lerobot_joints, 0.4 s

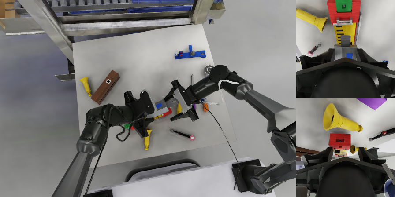R joints 15 111 -71 57 67 -117, 297 -30 53, -20 74 -64, -97 -26 0, 63. L joints -24 94 -64 -38 50 76, 293 56 84, 11 -56 -82, 98 19 0, 44. Camera 161 84 750, 27 -6 -96, -19 -98 1
{"right_j1.pos": 15.4, "right_j2.pos": 111.4, "right_j3.pos": -71.5, "right_j4.pos": 56.8, "right_j5.pos": 67.2, "right_j6.pos": -117.3, "right_grip.pos": 74, "left_j1.pos": -23.9, "left_j2.pos": 94.0, "left_j3.pos": -64.0, "left_j4.pos": -37.6, "left_j5.pos": 50.0, "left_j6.pos": 75.7, "left_grip.pos": 52}

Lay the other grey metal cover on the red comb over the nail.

{"right_j1.pos": 14.7, "right_j2.pos": 111.8, "right_j3.pos": -73.5, "right_j4.pos": 53.5, "right_j5.pos": 67.5, "right_j6.pos": -113.5, "right_grip.pos": 73, "left_j1.pos": -23.9, "left_j2.pos": 94.0, "left_j3.pos": -64.0, "left_j4.pos": -37.6, "left_j5.pos": 50.0, "left_j6.pos": 75.7, "left_grip.pos": 0}
